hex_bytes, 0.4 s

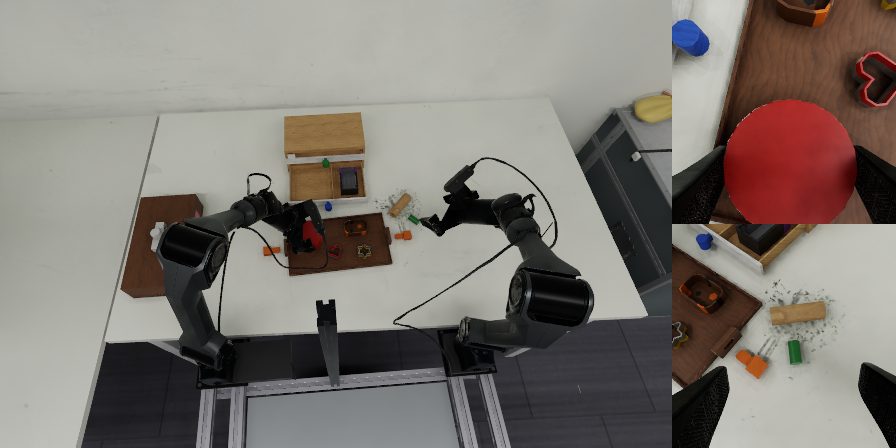R 246 819 498, -46 75 48, 72 0 69, 89. L -97 923 484, 38 92 13, 33 -1 -94, 85. Camera 954, -1 87 49, 100 1 0

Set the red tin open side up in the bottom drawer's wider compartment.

8927EB7F286C8168E119D83C7F87928008008003E5
